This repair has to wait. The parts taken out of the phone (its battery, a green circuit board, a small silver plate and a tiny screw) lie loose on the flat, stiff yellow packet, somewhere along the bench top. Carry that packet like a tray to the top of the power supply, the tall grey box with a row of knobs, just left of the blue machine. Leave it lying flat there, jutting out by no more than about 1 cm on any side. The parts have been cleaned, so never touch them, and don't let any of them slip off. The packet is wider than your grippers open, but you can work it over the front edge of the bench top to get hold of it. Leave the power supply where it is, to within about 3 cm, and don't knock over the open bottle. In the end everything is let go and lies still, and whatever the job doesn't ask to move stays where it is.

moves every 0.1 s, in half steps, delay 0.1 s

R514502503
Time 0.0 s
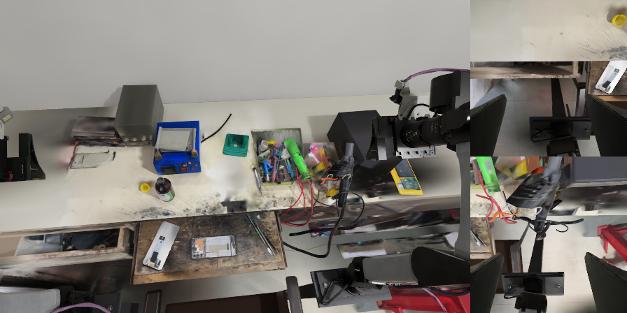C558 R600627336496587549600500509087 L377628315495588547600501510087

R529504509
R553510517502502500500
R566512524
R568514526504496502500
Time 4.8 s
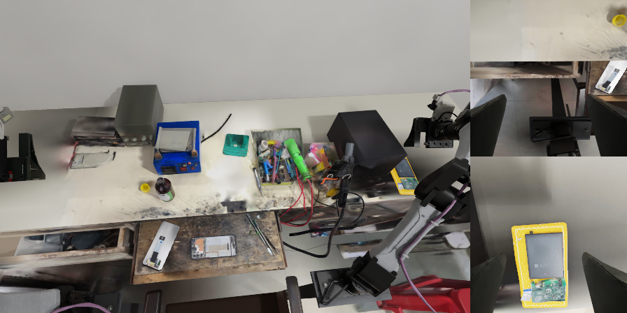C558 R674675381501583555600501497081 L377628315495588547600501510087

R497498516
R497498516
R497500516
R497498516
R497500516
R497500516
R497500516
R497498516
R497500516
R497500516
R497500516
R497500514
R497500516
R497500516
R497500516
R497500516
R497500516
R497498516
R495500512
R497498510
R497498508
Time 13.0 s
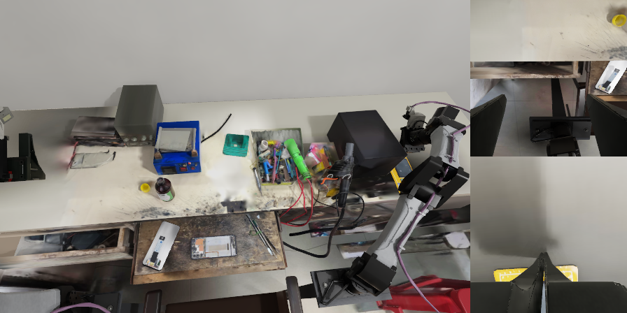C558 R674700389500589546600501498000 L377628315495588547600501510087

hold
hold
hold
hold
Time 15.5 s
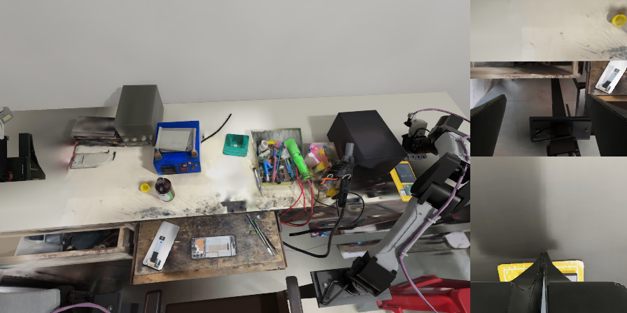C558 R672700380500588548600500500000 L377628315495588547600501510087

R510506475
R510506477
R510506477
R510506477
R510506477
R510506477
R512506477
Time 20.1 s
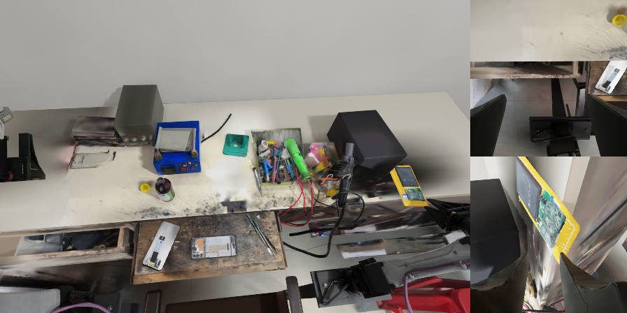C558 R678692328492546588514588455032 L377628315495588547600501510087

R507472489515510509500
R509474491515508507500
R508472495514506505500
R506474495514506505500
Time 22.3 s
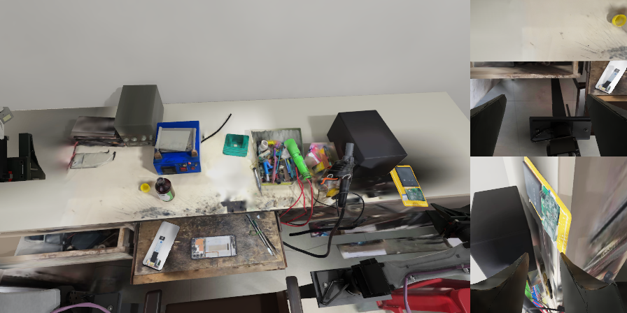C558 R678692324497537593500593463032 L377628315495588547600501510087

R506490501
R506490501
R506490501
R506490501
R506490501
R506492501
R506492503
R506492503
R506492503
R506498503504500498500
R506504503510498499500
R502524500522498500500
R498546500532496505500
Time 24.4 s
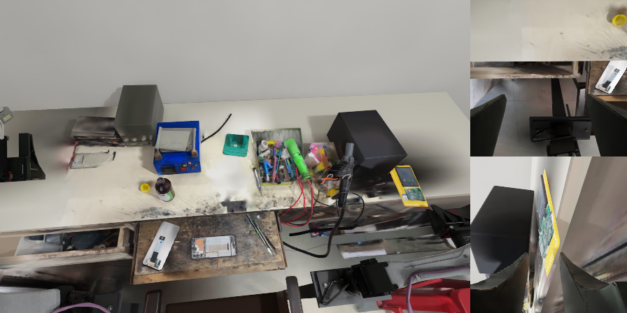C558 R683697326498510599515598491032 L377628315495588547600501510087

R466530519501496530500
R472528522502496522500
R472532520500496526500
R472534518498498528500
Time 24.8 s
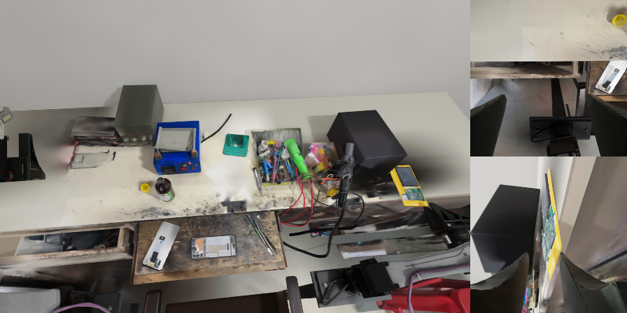C558 R682697329495506600511599494032 L377628315495588547600501510087

R476530518498498522500
R479528514498500520500
R479530510496500520500
R481530508496500518500
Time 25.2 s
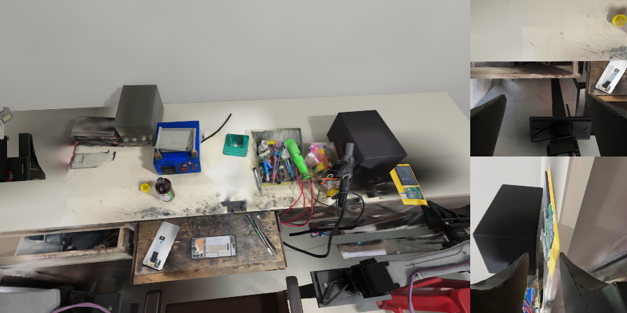C558 R681697330494505600507600496032 L377628315495588547600501510087

R481528506495500514500
R481528506495500512500
R483528507497500510500
R485524507
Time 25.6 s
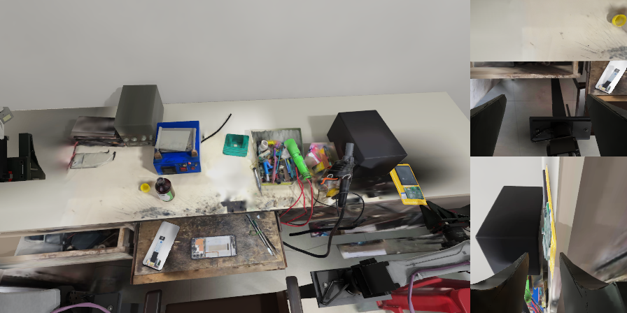C558 R681698330494505600503600495032 L377628315495588547600501510087

R483526507497500508500
R483528507497500510500
R483528507497500510500
R483528507497500510500
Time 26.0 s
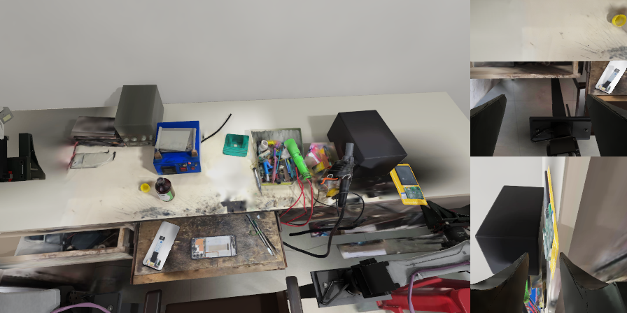C558 R681697331494505600505600495032 L377628315495588547600501510087

R481530506495500510500
R481530506495500510500
R483528507497500508500
R485524507
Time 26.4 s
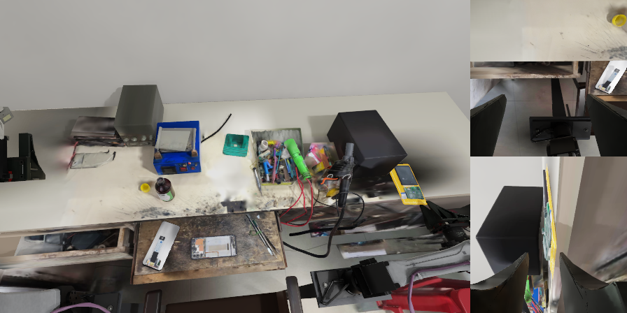C558 R681698330494505600503600495032 L377628315495588547600501510087

R483526507497500508500
R483528507495500510500
R483528507495500510500
R483526507497500506500
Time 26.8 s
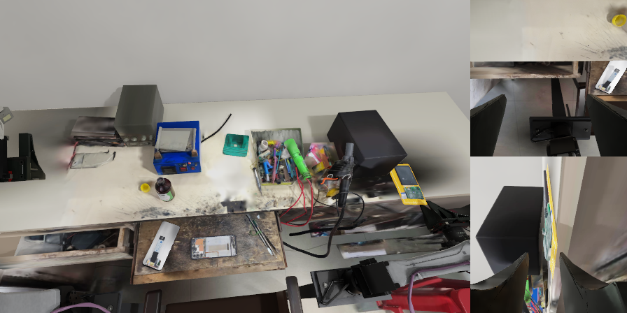C558 R681698330494505600502600495032 L377628315495588547600501510087

R485522507
R485524507497500506500
R483526507497500510500
R483526507497500510500
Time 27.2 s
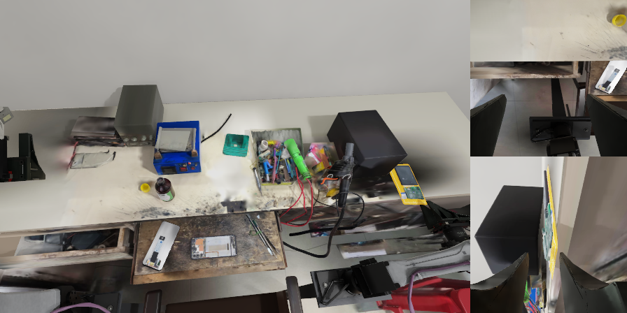C558 R681698331494505600504600495032 L377628315495588547600501510087

R483526507497500510500
R483528507497500510500
R483528507497500510500
R483528507495500510500
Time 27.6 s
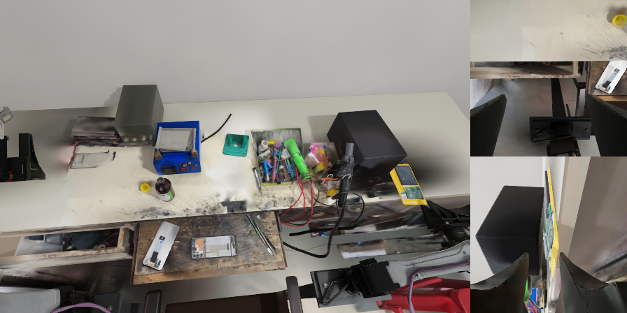C558 R681697331494505600504600495032 L377628315495588547600501510087

R481530506495500510500
R483526507497500506500
R485524507
R483526507497500506500
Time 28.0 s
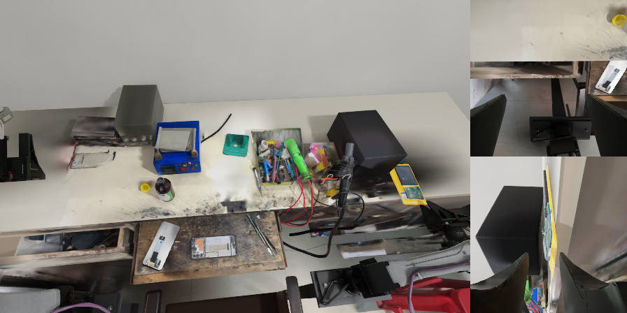C558 R681698331494505600503600495032 L377628315495588547600501510087

R483528507497500510500
R483528507497500510500
R479532506495500510500
R475538508495500510500
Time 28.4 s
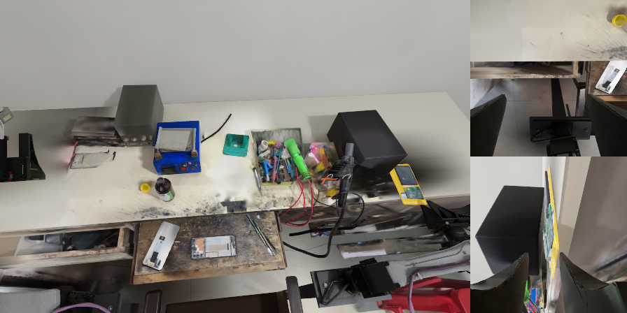C558 R681697331494505600504600495032 L377628315495588547600501510087

R475536514497500508500
R474534518497500506500
R474534520495502514500
R476534520495502516500
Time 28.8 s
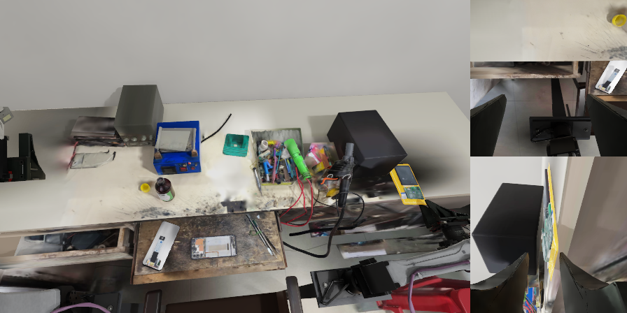C558 R679698332493504600506600496032 L377628315495588547600501510087

R483534515495504512500
R487534511495506512500
R489534507495506512500
R489534507495506514500
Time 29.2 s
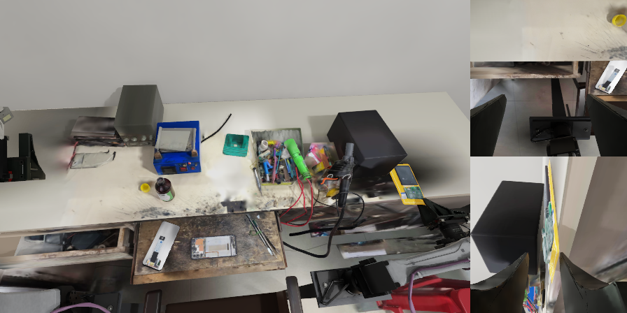C558 R678698333491504600506600496032 L377628315495588547600501510087

R489534507493506511500
R489534507493506511500
R489532507495506508500
R489528507496506506500
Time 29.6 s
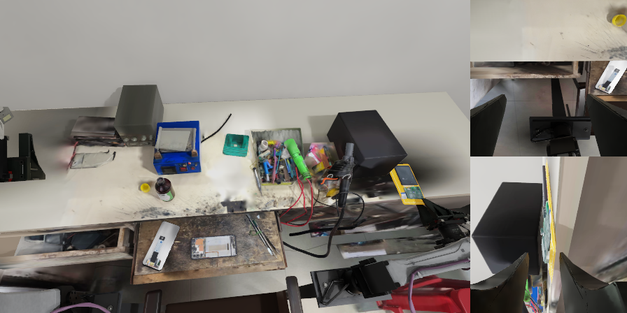C558 R678698333491504600503600496032 L377628315495588547600501510087

R489530507495506508500
R489532507495506512500
R489532507495506512500
R489532507495506512500
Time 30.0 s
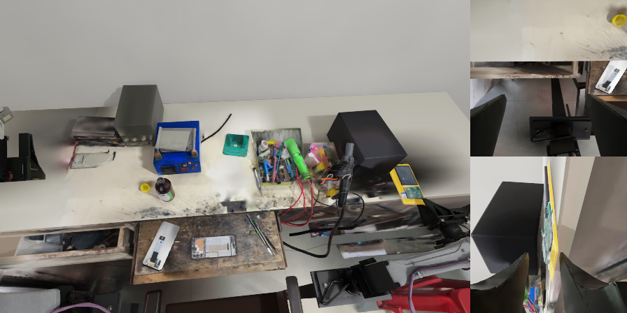C558 R678698333492504600505600496032 L377628315495588547600501510087

R489534507493506509500
R489534507493506509500
R489532507495506508500
R489528507496506506500
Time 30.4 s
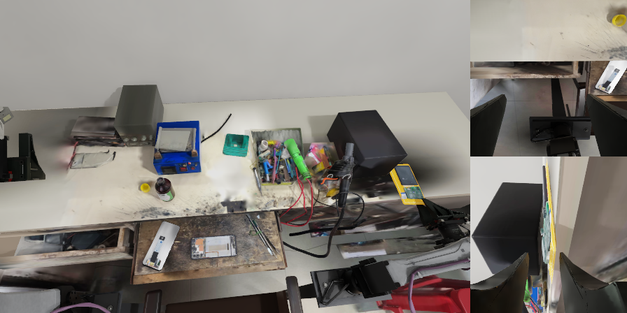C558 R678698333492504600503600496032 L377628315495588547600501510087

R489530507495506508500
R487532507495504510500
R489532507495504510500
R489532507495506510500
R489532507495506512500
R489532507495506512500
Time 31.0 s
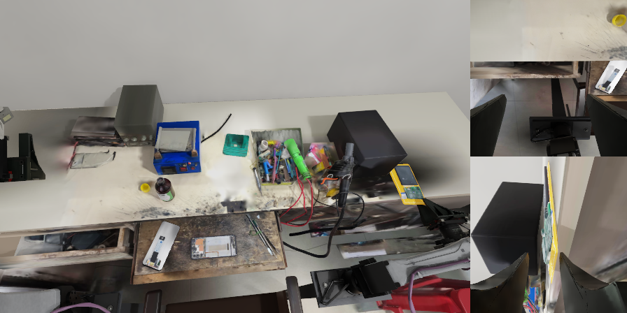C558 R678698333492504600505600496032 L377628315495588547600501510087

R487532507493504511500
R487534507493504509500
R489530507496504506500
R491526507496506502500
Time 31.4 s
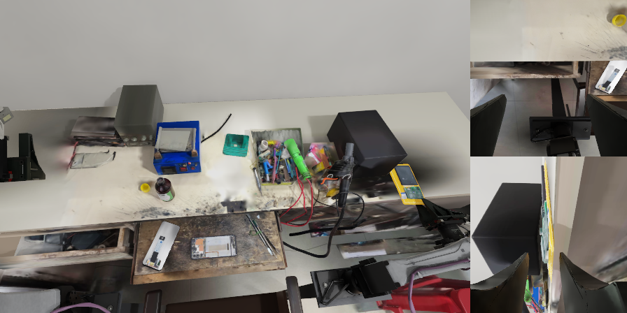C558 R678699333492505600502600495032 L377628315495588547600501510087

R491526507496506504500
R489528507495504508500
R489528507495504508500
R489530509496504506500
R491532509496504506500
R491534509495506508490
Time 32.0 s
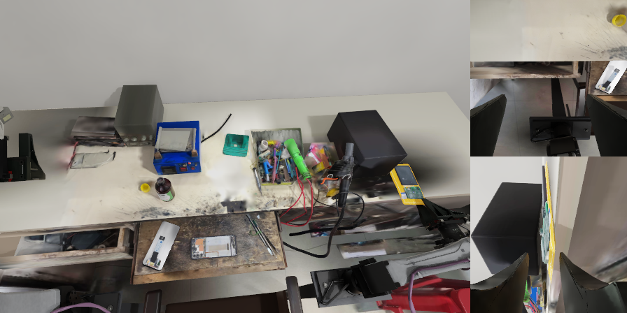C558 R678699333492505600503600496032 L377628315495588547600501510087

R491534509495506508490
R491534509495506508487
R489532509495504510492
R491532509495504510495
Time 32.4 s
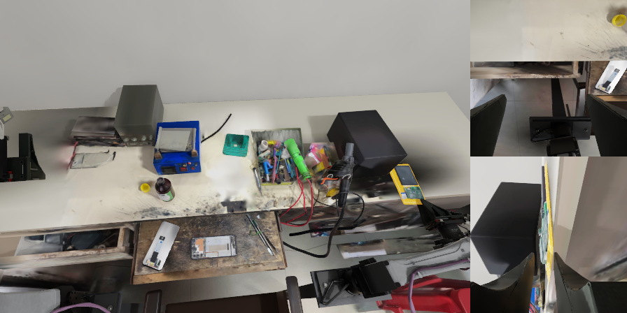C558 R678699333492504600504600496018 L377628315495588547600501510087

R491530509495504510500
R491530509495504510500
R491530509495504508500
R491530509495504508493
R491530509495504508493
R491530509495504510500
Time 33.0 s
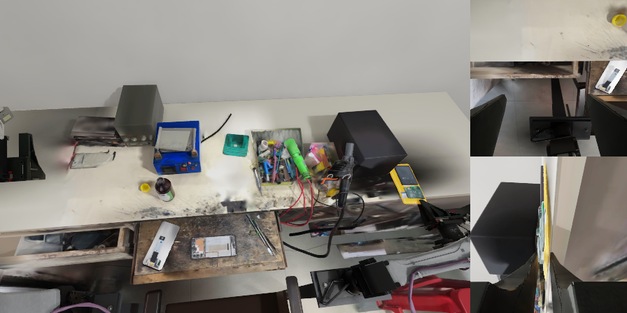C558 R678699333492504600504600496010 L377628315495588547600501510087

R491530509495504510500
R493524507495504508500
R496518504496504506500
R496518504496504506492
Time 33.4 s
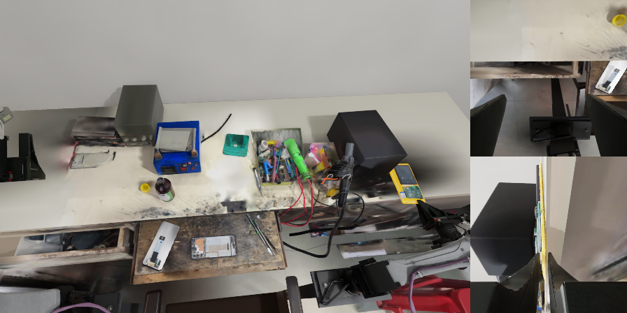C558 R677701334492505600502600495008 L377628315495588547600501510087

R496516504498504502492
R498514504
R496516504
R496518504496504504500
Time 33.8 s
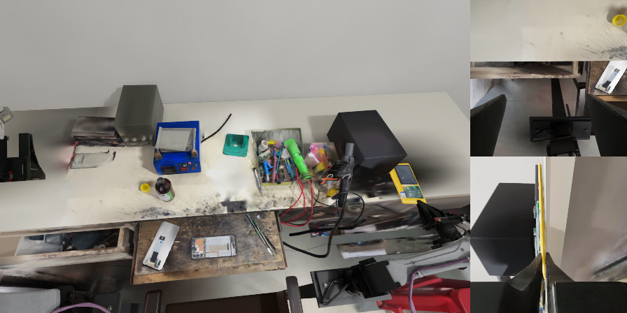C558 R677701334492505600501600495003 L377628315495588547600501510087

R496518504496504504498
R496518504
R496516504
R496516504
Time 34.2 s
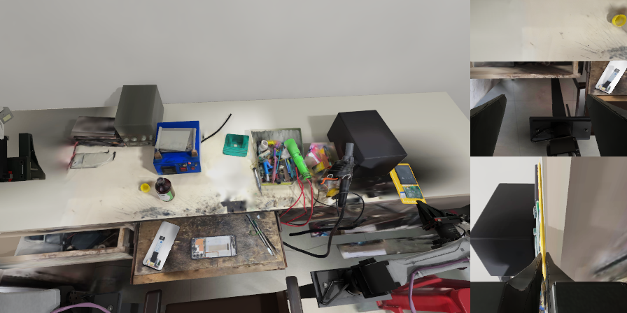C558 R677701334492505600500600495003 L377628315495588547600501510087

R496516504
R496516504
R498516504
R496516504
R496514504
R496510504
R496506504
R496494504498504500497
R496484504
R496462506500506500498
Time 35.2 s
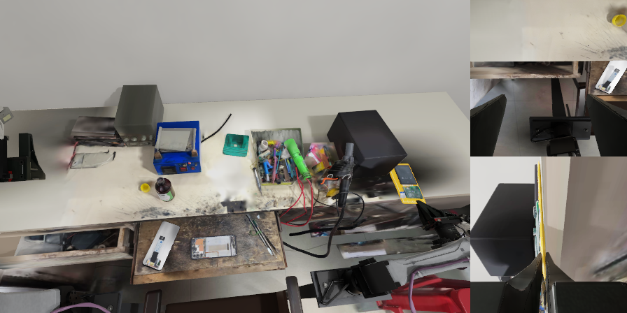C558 R677701334492506600500600494003 L377628315495588547600501510087

R497440506502508500497
R501412510502510500497
R505390514502510500498
R505376516504510498498
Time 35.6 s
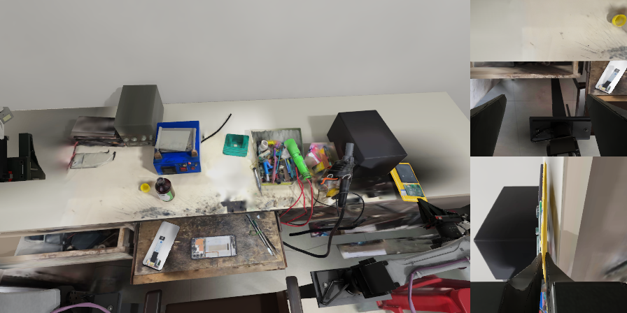C558 R676695335496506600499600494003 L377628315495588547600501510087

R504372518506510497498
R500378518504512500498
R501380516504512502498
R501376516506512501498
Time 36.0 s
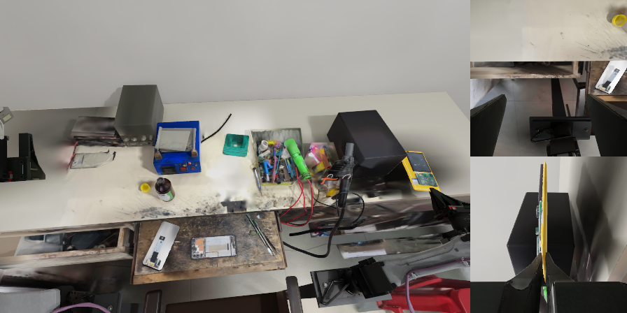C558 R676678337500505600500600495003 L377628315495588547600501510087

R501376516506512499498
R499380516506514501498
R497382516506514501498
R499394512506512499498
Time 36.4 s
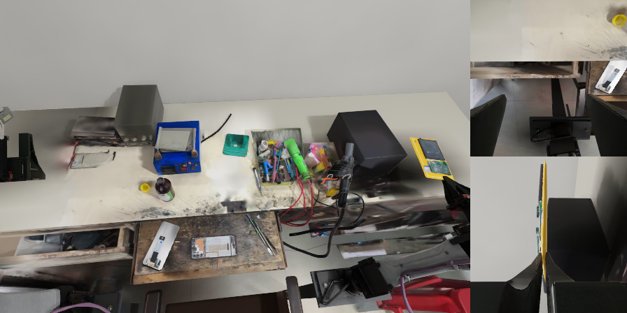C558 R676662340505504600499600496003 L377628315495588547600501510087

R501404510506510499498
R503424506504508496498
R505432506504508494498
R508438505507506491498
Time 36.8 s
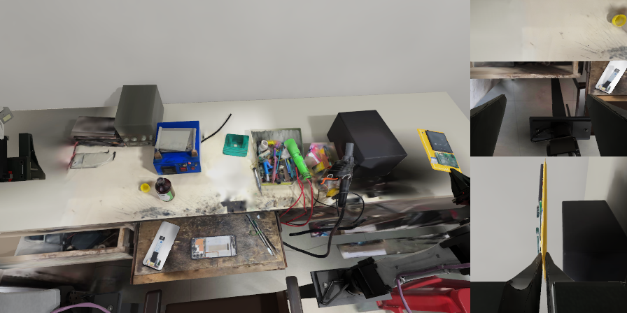C558 R675654341509504600495600496003 L377628315495588547600501510087

R508444505507504491498
R506450504507502491498
R504450502507502491498
R504450502507502491498
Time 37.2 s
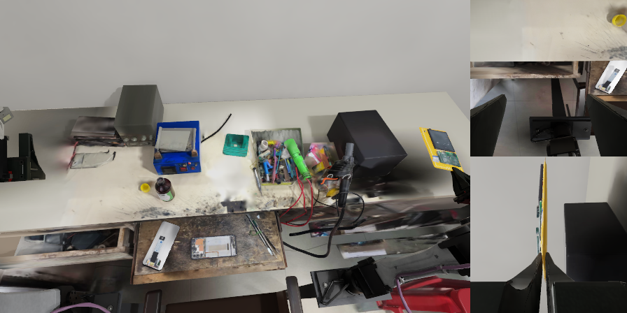C558 R675653341510504599495600496003 L377628315495588547600501510087

R504450502507502491498
R504450502507502489498
R504450502507500489498
R504452502507500489498
R504452502507500489498
R504452502505502490498
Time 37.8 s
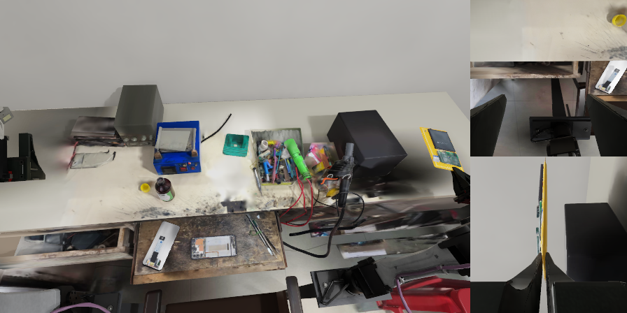C558 R675653342510504599495600496003 L377628315495588547600501510087

R504452502505502490498
R504452502507500491498
R504450502507500489498
R504450502507500489498
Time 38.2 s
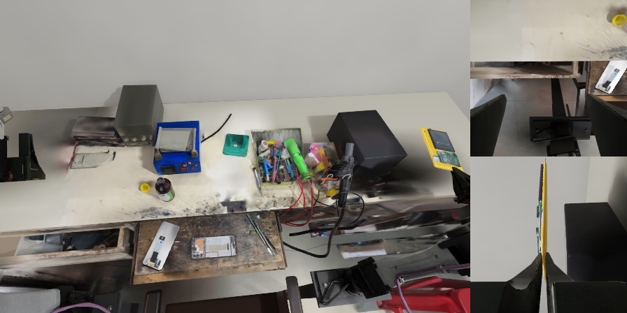C558 R675653342510504599494600496003 L377628315495588547600501510087

R504452502507502489498
R504452502507502489498
R504454502505502490498
R502454502505500490498
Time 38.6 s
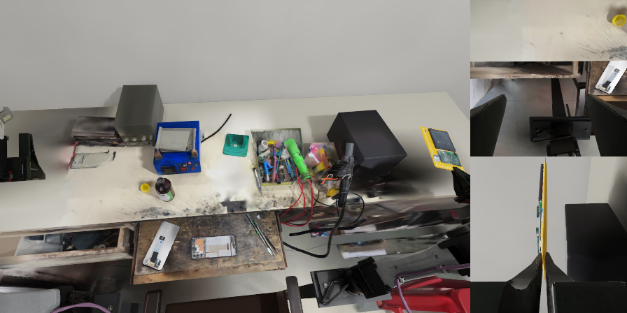C558 R675652342510504599495600497003 L377628315495588547600501510087

R502454502505500490498
R502452502507500489498
R502452502507500489498
R504452502507502489498
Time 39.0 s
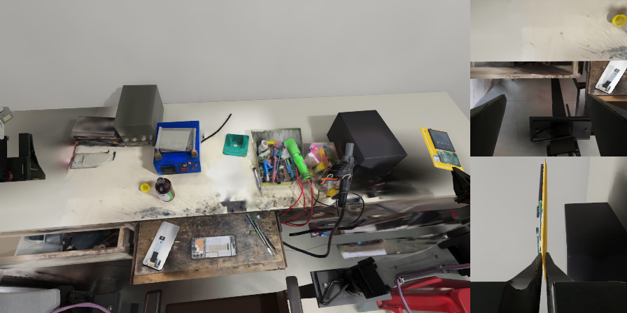C558 R675653342510504599494600496003 L377628315495588547600501510087

R504454502507502489498
R502454502507500489498
R502454502505500490498
R502456502505500492498
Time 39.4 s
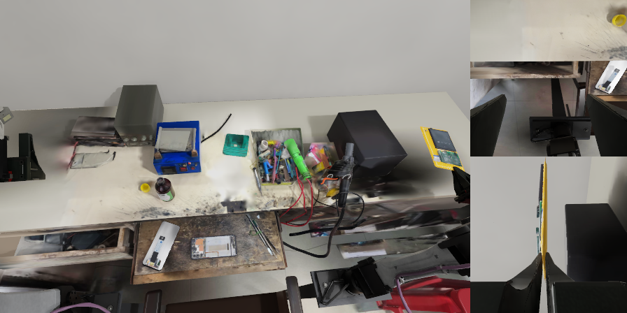C558 R675652342510504599496600497003 L377628315495588547600501510087

R502456502505500490498
R502452502507502489498
R502452502507502489498
R498452504507500489498
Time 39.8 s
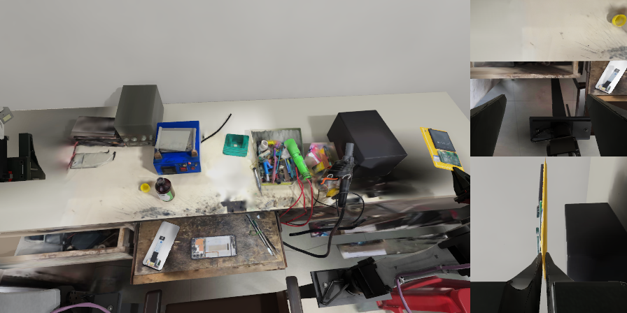C558 R675652342510504599495600496003 L377628315495588547600501510087

R494450505505500490498
R481446512507500491498
R471440516507500491498
R452438522507500491498
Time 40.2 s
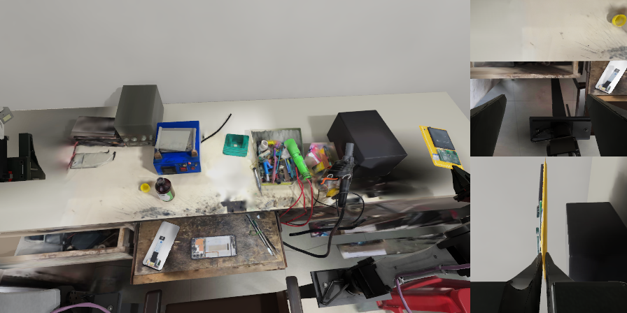C558 R674651343510504599496600497003 L377628315495588547600501510087

R440444523506502495498
R430448526
R428448526504502498498
R446454520
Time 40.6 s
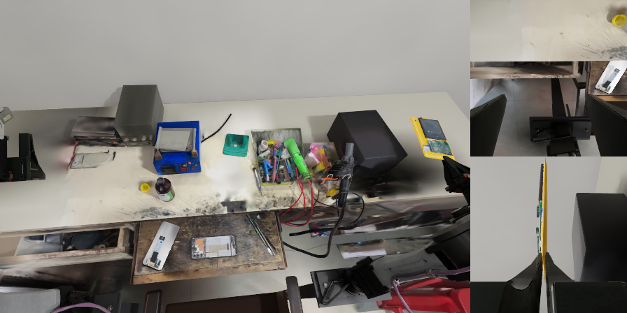C558 R663645348507502600499600498003 L377628315495588547600501510087

R446454518506504499498
R440458519506506501498
R442462517504504500498
R440458517506504499498
